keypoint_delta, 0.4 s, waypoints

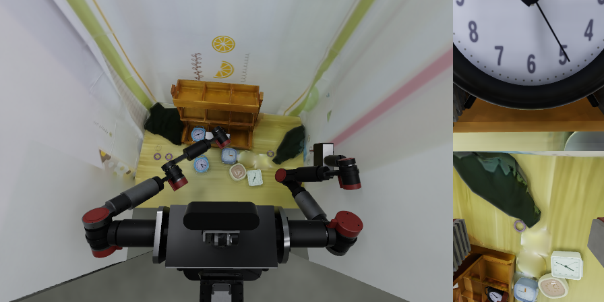R 411 965 283, 2 95 30, -1 30 -95, 70. L -32 1235 468, 1 99 16, 100 0 -10, 67. Camera 1267, 1 95 32, 100 -1 0

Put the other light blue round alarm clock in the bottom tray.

R500500500500500500500500500 L501488498504501499495501500
